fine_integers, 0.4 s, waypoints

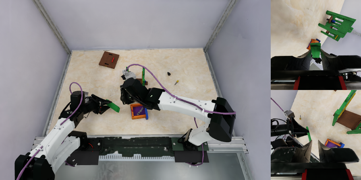R 222 68 182, 53 59 -62, 48 -80 -35, 22. L 216 164 105, 57 -55 -61, 55 -29 78, 33. Camera -108 -19 862, 48 3 -88, 0 -100 -3
22237,6765,18239,-23840,-4573,-9414,2173,21553,16420,10489,19796,10594,3433,3322

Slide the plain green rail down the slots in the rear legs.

23104,10571,17823,-21860,-5930,-7502,2225,21892,15258,12102,18781,9756,3740,2243
